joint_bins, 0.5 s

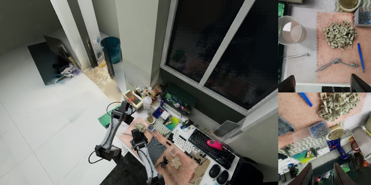R joints 66 106 89 -42 24 -108, 252 164 167, 56 26 -78, 11 92 38, 26. L joints 26 73 85 -80 6 17, 242 327 264, 38 7 -92, 13 -99 -2, 64. Camera -39 -81 1301, 41 42 -81, 71 -70 0

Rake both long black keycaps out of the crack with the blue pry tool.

138 147 118 140 130 111 65 129 127 128 129 129 129 164
